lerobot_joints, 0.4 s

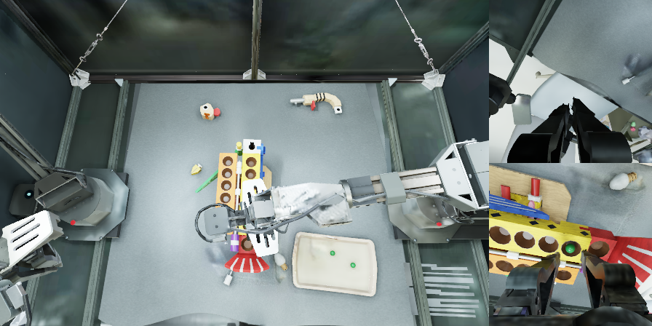R joints 7 18 -9 1 68 -3, -68 18 161, -3 23 -97, -98 -18 -1, 24. L joints -56 -39 19 1 92 -2, -157 356 315, -25 -18 -95, 57 -82 0, 0. Camera -146 29 828, 32 1 -95, 1 -100 0
{"right_j1.pos": 6.5, "right_j2.pos": 17.5, "right_j3.pos": -9.2, "right_j4.pos": 0.8, "right_j5.pos": 67.6, "right_j6.pos": -2.6, "right_grip.pos": 40, "left_j1.pos": -56.3, "left_j2.pos": -38.9, "left_j3.pos": 18.5, "left_j4.pos": 0.7, "left_j5.pos": 92.0, "left_j6.pos": -1.8, "left_grip.pos": 0}

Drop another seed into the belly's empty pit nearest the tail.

{"right_j1.pos": 6.4, "right_j2.pos": 16.7, "right_j3.pos": -10.1, "right_j4.pos": 0.8, "right_j5.pos": 67.7, "right_j6.pos": -2.6, "right_grip.pos": 42, "left_j1.pos": -56.3, "left_j2.pos": -38.9, "left_j3.pos": 18.5, "left_j4.pos": 0.7, "left_j5.pos": 92.0, "left_j6.pos": -1.8, "left_grip.pos": 0}
